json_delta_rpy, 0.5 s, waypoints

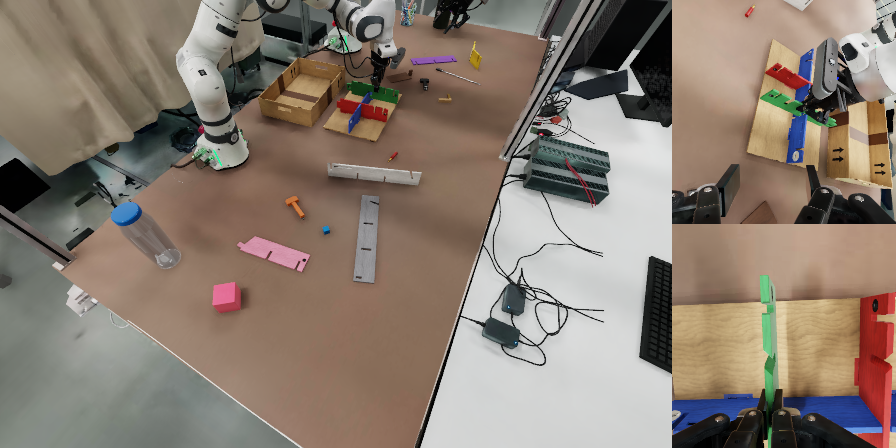R 375 69 98, 0 1 -100, 7 -100 -1, 7. L 545 289 304, -42 -57 -71, -77 -19 61, 60. Camera 852 -1152 858, -30 50 -81, 88 48 -2

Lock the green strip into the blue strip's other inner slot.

{"right": {"position": {"x": -0.7, "y": -1.0, "z": -11.2}, "rotation": {"roll": 0.0, "pitch": 0.1, "yaw": 0.0}, "grip": 0.00}, "left": {"position": {"x": 0.2, "y": -0.1, "z": -0.1}}}
